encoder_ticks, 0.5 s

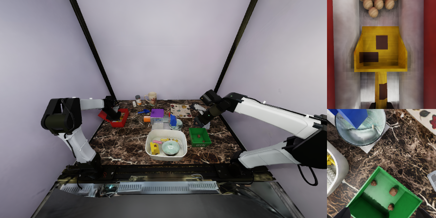R joints 38 74 69 -61 1 0, 232 -220 186, 32 24 -92, 61 -79 1, 72. L joints 2 102 67 -37 1 2, 382 406 52, 30 -1 -95, 0 -100 1, 12. Camera -170 14 643, 76 -1 -65, -1 -100 0
2486,2884,2830,1354,2054,2044,72,2069,3205,2806,1626,2059,2067,12

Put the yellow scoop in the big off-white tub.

2486,2884,2830,1354,2054,2044,72,2069,3177,2860,1544,2059,2067,2
